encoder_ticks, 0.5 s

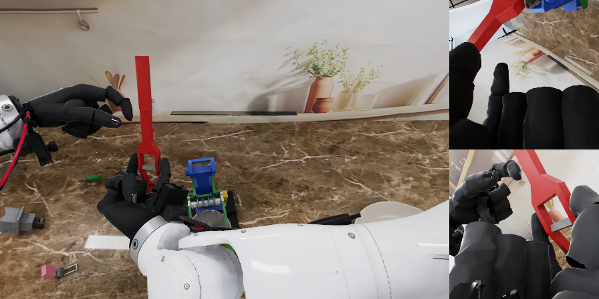R joints -26 -75 -13 -100 -143 -26 39, 467 128 272, 97 -21 -7, -21 -98 5, 37, tips -1 -122 203, 11 -168 194, -25 -133 94, -8 -135 88, 8 -125 80. L joints 66 -75 -103 -89 16 3 -66, 509 168 334, -19 -98 6, 89 -20 -41, 22, tips -6 134 198, 3 159 189, -23 131 94, -13 128 84, 4 124 76. Camera 160 -10 625, 69 0 -73, 0 -100 0
1754,1191,1898,910,423,1753,2488,37,-1,-122,203,11,-168,194,-25,-133,94,-8,-135,88,8,-125,80,2803,1198,875,1033,2228,2081,1294,22,-6,134,198,3,159,189,-23,131,94,-13,128,84,4,124,76

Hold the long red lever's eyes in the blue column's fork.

1754,1191,1898,909,423,1753,2488,0,-1,-122,203,11,-169,194,-25,-133,94,-8,-135,88,8,-125,80,2849,1165,900,976,2257,2103,1322,25,-6,134,198,3,159,189,-23,131,94,-13,128,84,4,124,76
